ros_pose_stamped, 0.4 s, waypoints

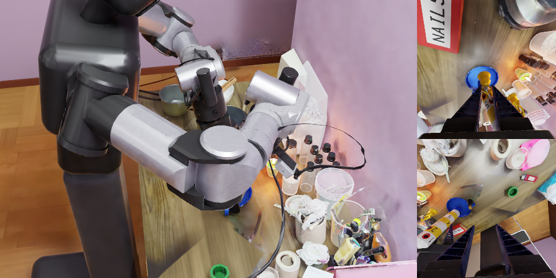R 293 -173 212, -18 7 -98, -52 -85 3, 50. L 295 32 96, 20 -11 -97, 95 26 16, 26. Camera 104 -983 1110, 11 73 -67, 99 -14 0
right_pose: {position: {x: 0.2932, y: -0.1726, z: 0.2121}, orientation: {x: -0.957, y: 0.273, z: 0.094, w: 0.009}}
right_gripper: {position: 0.0502}
left_pose: {position: {x: 0.2950, y: 0.0325, z: 0.0963}, orientation: {x: 0.607, y: 0.786, z: 0.017, w: 0.112}}
left_gripper: {position: 0.0256}

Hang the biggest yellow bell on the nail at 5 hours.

right_pose: {position: {x: 0.3333, y: -0.0917, z: 0.2213}, orientation: {x: -0.870, y: 0.464, z: 0.169, w: 0.010}}
right_gripper: {position: 0.0682}
left_pose: {position: {x: 0.2949, y: 0.0325, z: 0.0965}, orientation: {x: 0.607, y: 0.786, z: 0.017, w: 0.112}}
left_gripper: {position: 0.0000}
